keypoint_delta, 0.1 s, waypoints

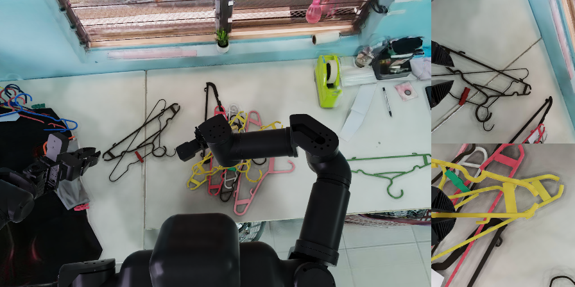R 2 1075 423, 11 99 7, -46 -1 89, 6. L -419 990 385, 37 70 61, 86 0 -51, 17. Camera 1162, -1 92 39, 100 1 0

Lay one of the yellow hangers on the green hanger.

R601497505491501500500501491 L500500500504500498496500503
